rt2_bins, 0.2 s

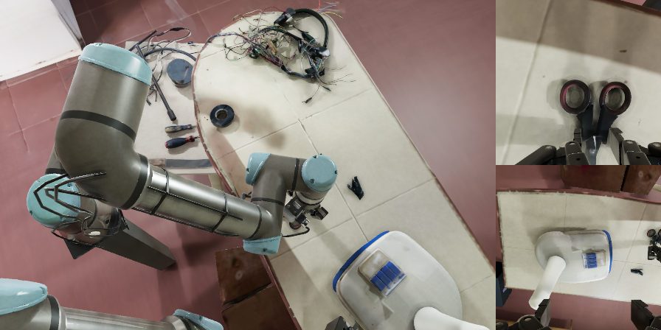R 372 -333 434, 49 -2 -87, 0 100 -2, 87. L 521 -30 12, 0 0 -100, -20 98 0, 35. Camera 250 -163 1149, 18 27 -95, 83 -55 0

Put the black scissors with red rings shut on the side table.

0 128 128 128 128 128 128 0 128 128 128 128 127 128 255
